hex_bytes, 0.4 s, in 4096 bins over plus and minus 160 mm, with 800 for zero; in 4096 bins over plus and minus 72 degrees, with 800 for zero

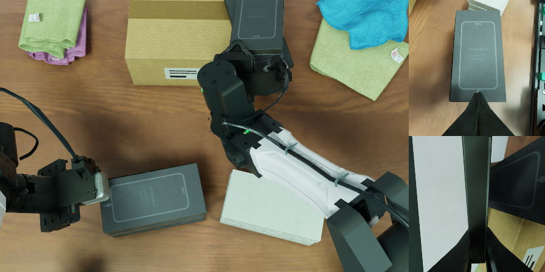R 63 698 430, 14 30 94, 14 94 -32, 13. L -186 729 155, 61 79 11, 18 -1 -98, 0. Camera 904, 0 94 35, 100 0 0

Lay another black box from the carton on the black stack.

7447915D96F55586B0FFF7A47F78707FD7FD7F9FFF
